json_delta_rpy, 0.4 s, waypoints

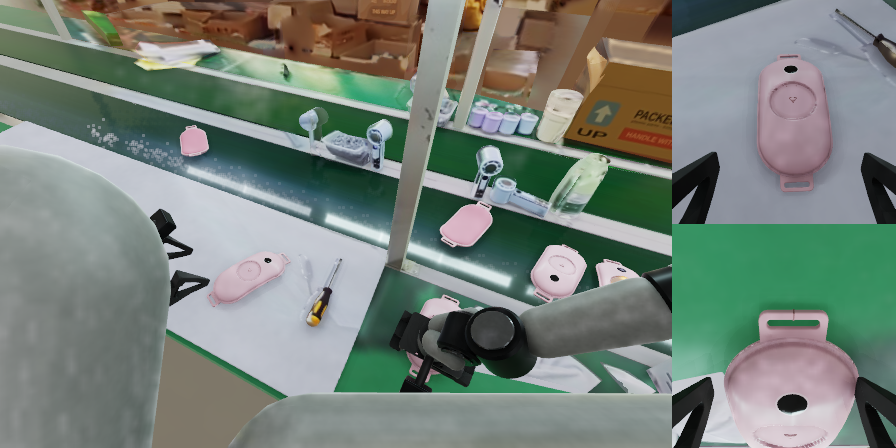R 321 -109 28, 22 -15 -96, 51 86 -2, 89. L 452 338 118, 47 -65 -60, -81 -59 0, 89. Base. Camera 65 61 630, 70 1 -71, 0 -100 0

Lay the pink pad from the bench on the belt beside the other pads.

{"right": {"position": {"x": -1.6, "y": -0.8, "z": -12.8}, "rotation": {"roll": 0.0, "pitch": 0.1, "yaw": 0.1}, "grip": 1.00}, "left": {"position": {"x": 0.0, "y": -0.1, "z": -0.3}, "grip": 1.00}}
